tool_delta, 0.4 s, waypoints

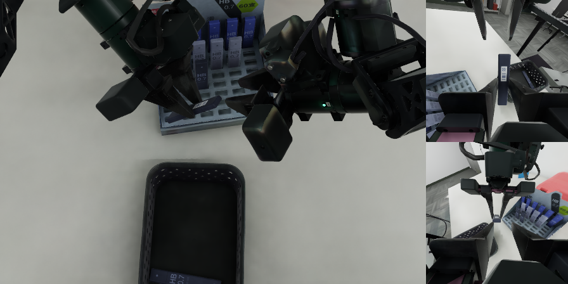R 41 637 343, -78 57 26, 45 21 87, 33. L -23 686 351, 62 61 -50, -46 -24 -86, 17. Camera 838, 1 92 40, 100 -1 0

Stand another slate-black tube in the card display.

R499493497500500500500 L501496498500500500483
